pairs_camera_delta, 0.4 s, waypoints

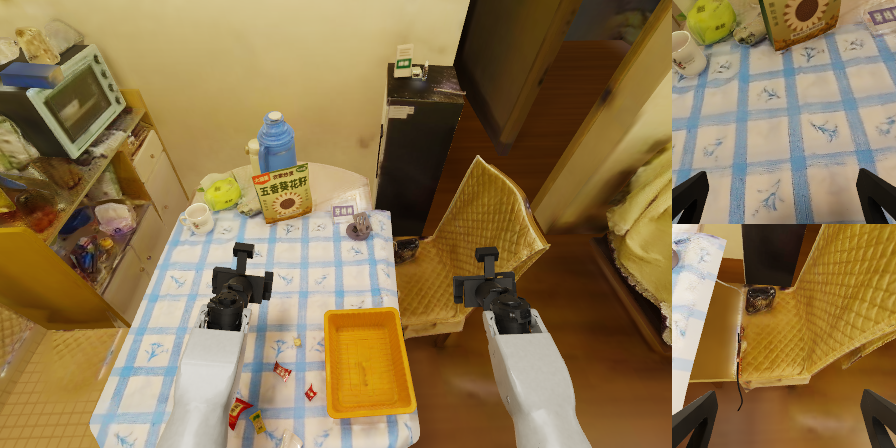R 349 137 829, 10 -19 98, 99 -8 -12, 89. L -221 124 832, -6 -22 97, 99 13 9, 89. Base. Head 0 49. Camera 953, 0 -66 -75

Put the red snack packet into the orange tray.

L: rotation rx=+0.0 ry=+0.0 rz=+0.1 grip=-1 | base forward=+18 left=-8 turn_left=+0.0
